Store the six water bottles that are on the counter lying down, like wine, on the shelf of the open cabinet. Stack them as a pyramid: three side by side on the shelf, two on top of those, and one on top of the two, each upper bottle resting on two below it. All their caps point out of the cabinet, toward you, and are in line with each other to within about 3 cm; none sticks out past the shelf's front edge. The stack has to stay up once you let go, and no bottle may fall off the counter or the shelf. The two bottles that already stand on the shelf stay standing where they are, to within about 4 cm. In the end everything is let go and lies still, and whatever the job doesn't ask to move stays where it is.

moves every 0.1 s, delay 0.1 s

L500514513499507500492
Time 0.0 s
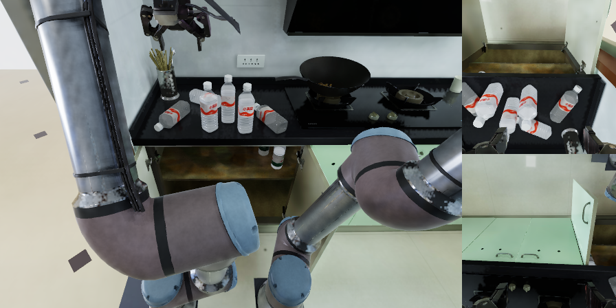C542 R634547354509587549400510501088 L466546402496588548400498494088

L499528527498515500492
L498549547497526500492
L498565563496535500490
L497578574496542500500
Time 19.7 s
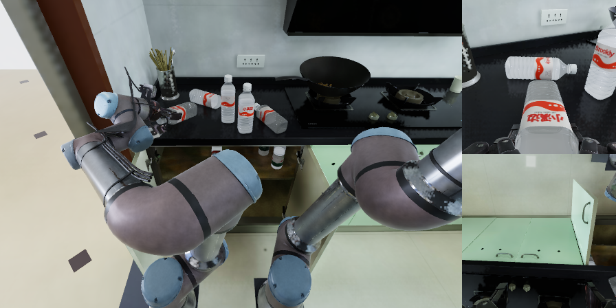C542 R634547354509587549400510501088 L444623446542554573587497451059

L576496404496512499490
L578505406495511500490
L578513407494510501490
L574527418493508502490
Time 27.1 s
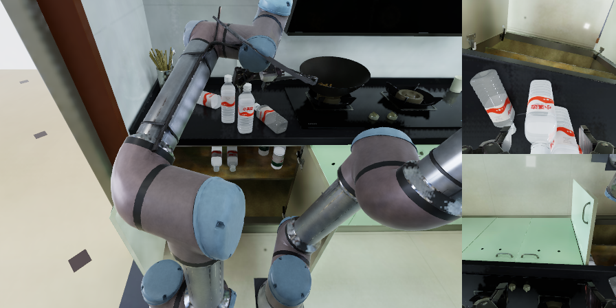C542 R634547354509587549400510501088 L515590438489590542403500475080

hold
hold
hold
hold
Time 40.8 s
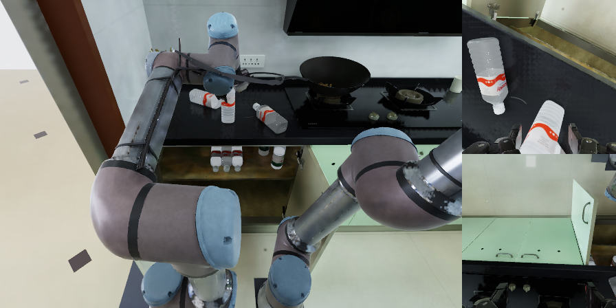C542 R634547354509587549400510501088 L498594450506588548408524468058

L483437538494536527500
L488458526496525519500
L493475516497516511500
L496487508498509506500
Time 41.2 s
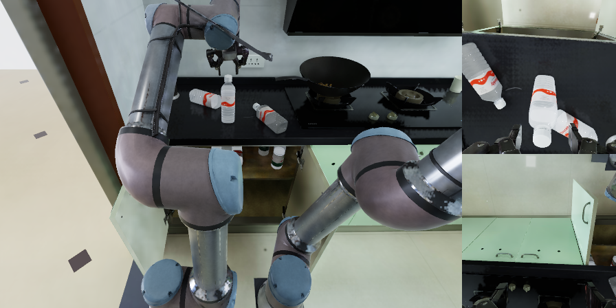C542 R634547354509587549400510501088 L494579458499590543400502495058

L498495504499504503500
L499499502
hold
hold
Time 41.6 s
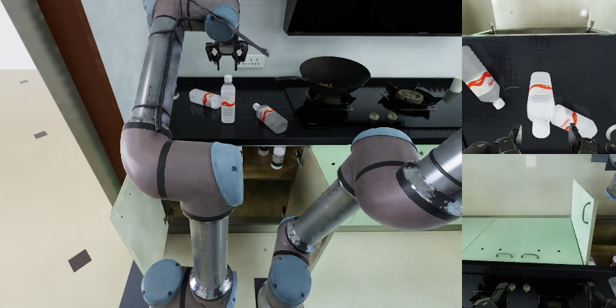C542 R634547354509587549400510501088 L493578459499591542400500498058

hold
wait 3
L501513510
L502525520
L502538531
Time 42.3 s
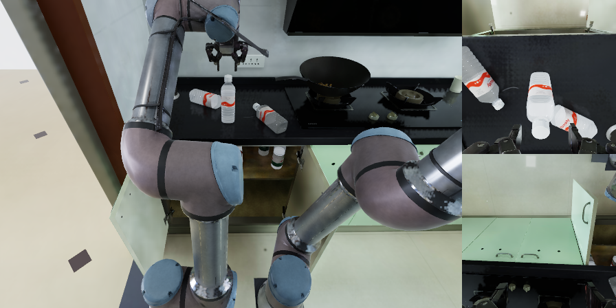C542 R634547354509587549400510501088 L493580460499591542400500498058

L502548539
L501547538
L501543535
L500533527
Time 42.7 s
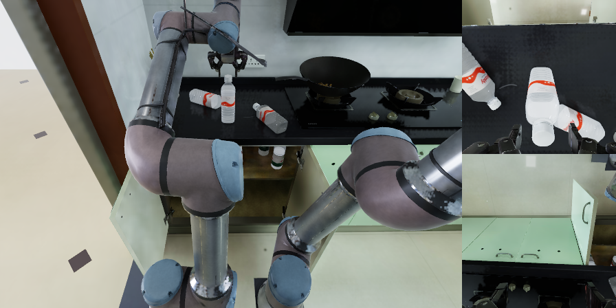C542 R634547354509587549400510501088 L494592469499591542400500498058

L500524520
L499515513500499500460
L499509508500499500460
L499505505500499500460
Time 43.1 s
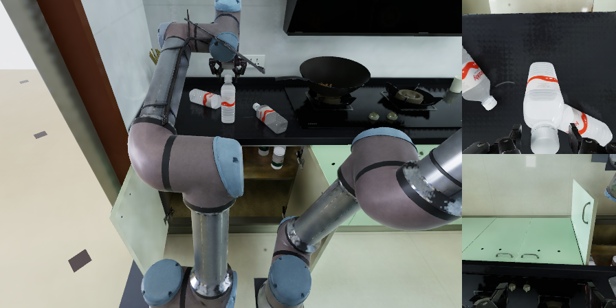C542 R634547354509587549400510501088 L494596473499591542400500497058

L499503503
L499501502500500500460
L499501501500500500469
L499498500500500500469
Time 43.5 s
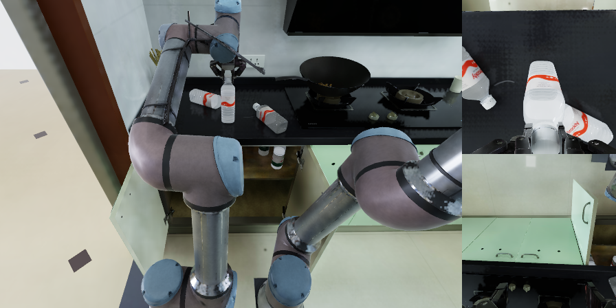C542 R634547354509587549400510501088 L493597474499591542400500497031

L499495499500500500469
L500486498
L500477497
L500469496
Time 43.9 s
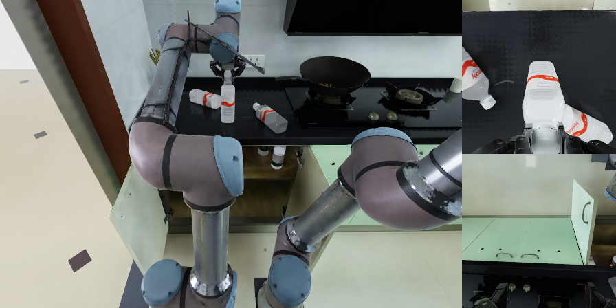C542 R634547354509587549400510501087 L493595473499591542400500497031

L500465495
L500472496
L500480497
L500487498
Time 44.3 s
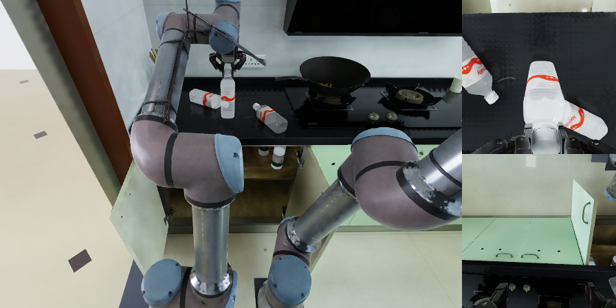C542 R634547354509587549400510501087 L493589473499591542400500497031

L500492498
L500495498
L500496499
L500498499
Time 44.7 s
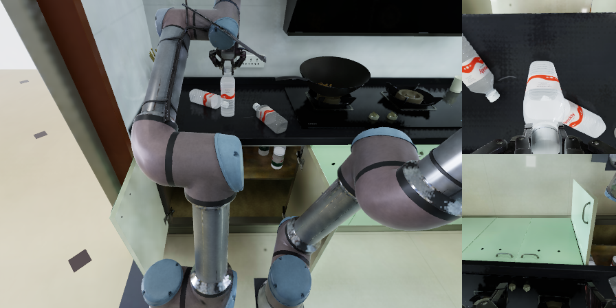C542 R634547354509587549400510501087 L493587473499591542400500497031

hold
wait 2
L498499482498503504490
L496499464495506507490
L492500436492511513490
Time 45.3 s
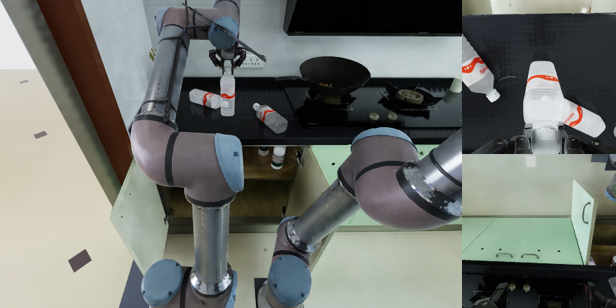C542 R634547354509587549400510501087 L493587469497591541400497499031

L490502414489516518490
L488510401488519521490
L487518394488521522490
L487534400490523521490
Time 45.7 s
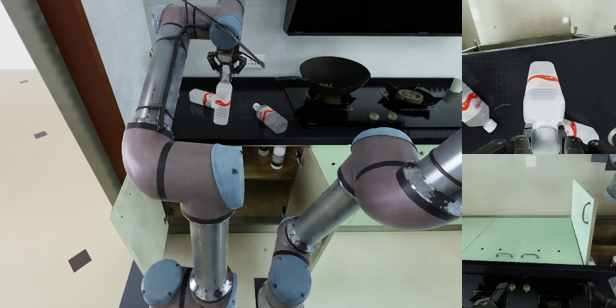C542 R634547354509587549400510501087 L491588447488594533403482514031

L487548407493524520490
L488568420498526518490
L489583431503528516490
L491598445508530515490
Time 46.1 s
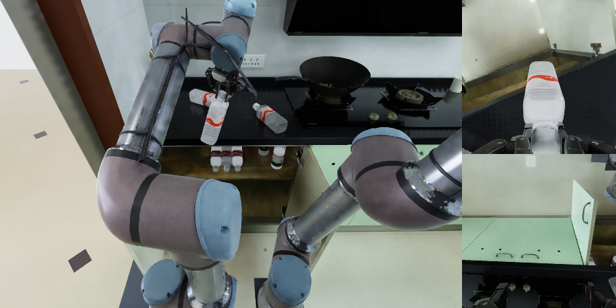C542 R634547354509587549400510501087 L489599429481593532410470532031

L493608455512531514490
L494615469517532513490
L495619479520533513490
L497615492523532513490
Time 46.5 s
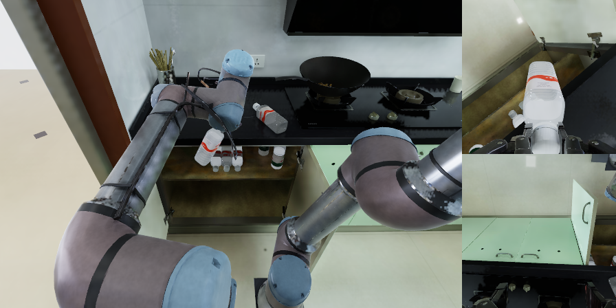C542 R634547354509587549400510501087 L487629419482585550428454552031

L497610502526532513490
L498598512527530512490
L499587519528529512490
L499574525529527512490
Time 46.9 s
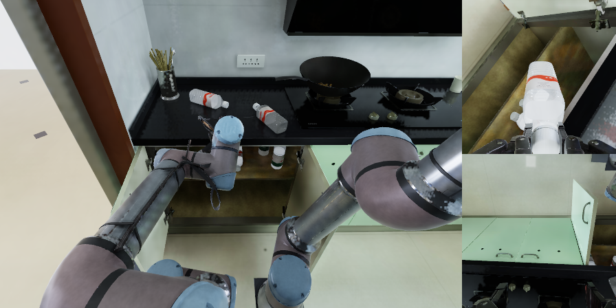C542 R634547354509587549400510501087 L487653422490570570447436556031

L500565529529526512490
L500556533529525512490
L501550536530524512490
L501546540531524513490
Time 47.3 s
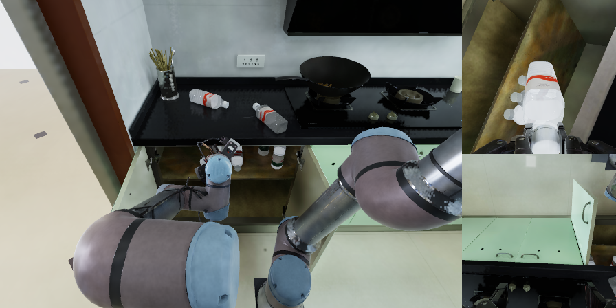C542 R634547354509587549400510501087 L487665429498555583462422550031

L501544543532524513490
L501546549535526514490
L501548554538527515490
L501558564543529516490
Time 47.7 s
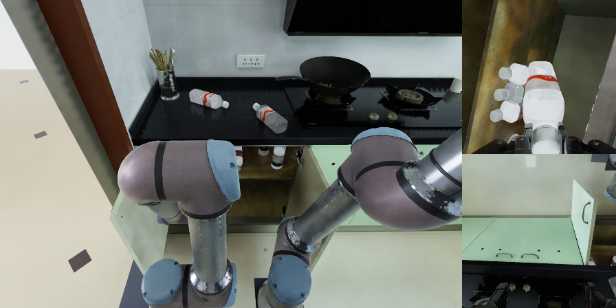C542 R634547354509587549400510501087 L487674440510535593478410536031

L500567573547532517490
L499573574542529515490
L497576569535525513490
L497567555523516509490
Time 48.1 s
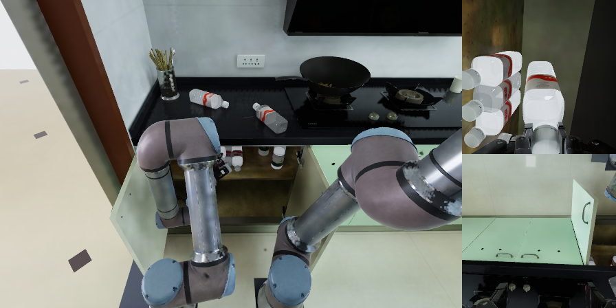C542 R634547354509587549400510501087 L487687459530504595495400506031

L498554545513509506490
L498536531506505503490
L499522520503502502490
L500513511
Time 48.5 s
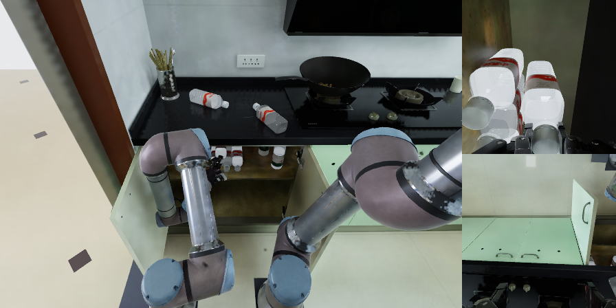C542 R634547354509587549400510501087 L486699468538495593500400495031

L500508505
L500505502
L501503501
L500502500
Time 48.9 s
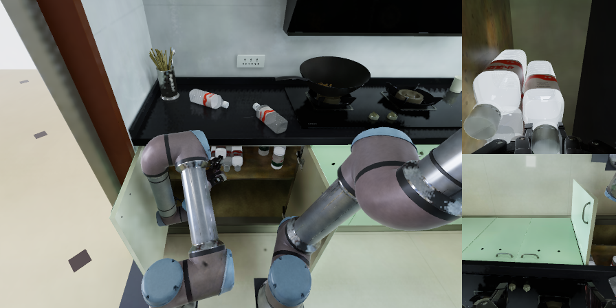C542 R634547354509587549400510501087 L486701470538495592501400494031

hold
hold
hold
hold
L500501500500500500518
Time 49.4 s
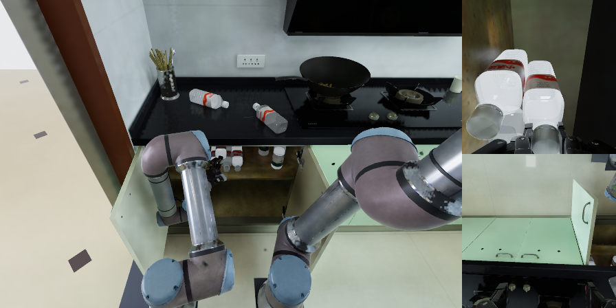C542 R634547354509587549400510501087 L486701470538495592501400494031

L500503500500500500518
L500503500500500500518
L500502500500500500518
L500501489500500500511
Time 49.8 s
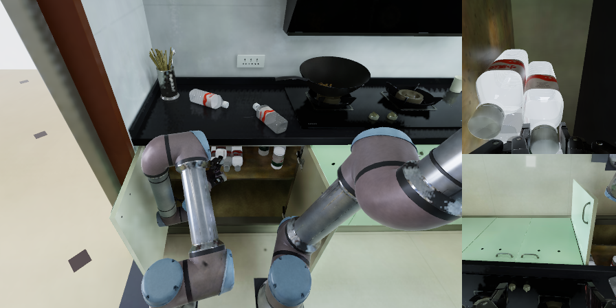C542 R634547354509587549400510501087 L486701470538495592501400494049

L501501477
L502499460
L503497446499499501500
L507482436495494506500
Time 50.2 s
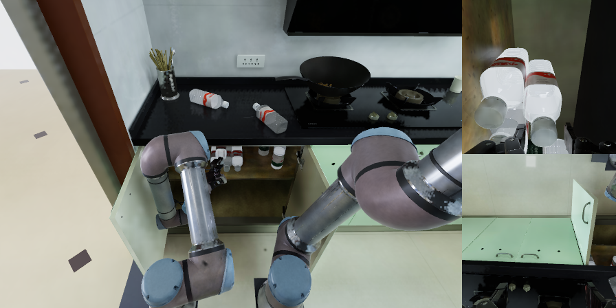C542 R634547354509587549400510501087 L486701464538495592501400494048

L510469430492490511500
L512447427487486518532
L515432425484483523532
L513423429482482526532
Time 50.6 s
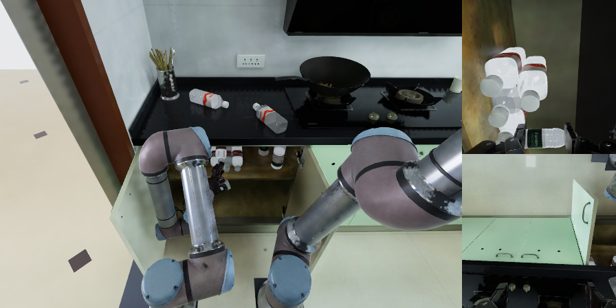C542 R634547354509587549400510501087 L489693448529506595510401503049

L511419431481482527531
L506420440482484526516
L503423448483486525500
L498425460483487524500
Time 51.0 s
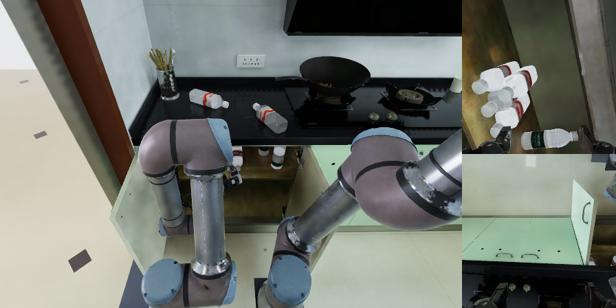C542 R634547354509587549400510501087 L492673434512525596529407521080

L495425470483488523500
L492422485481488522500
L489418497479488523500
L486415515476488523500
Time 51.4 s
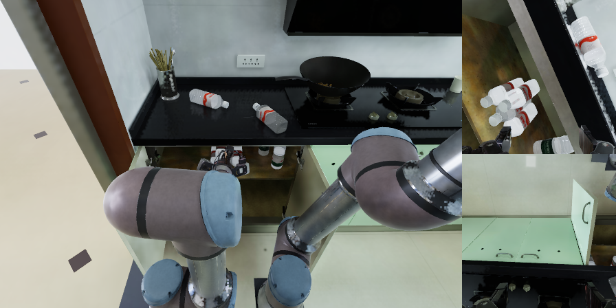C542 R634547354509587549400510501087 L491654429495542591543419540080

L483413530473487524500
L480417550470487524500
L478421566468486524500
L478431581468487523500
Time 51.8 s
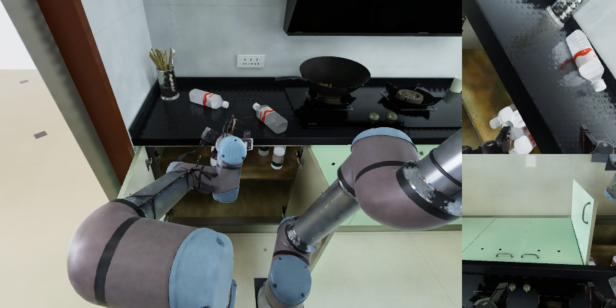C542 R634547354509587549400510501087 L487638438479557579550437559080

L478443592468488521500
L479454600470489519500
L479462606472490517500
L479469609473490516500
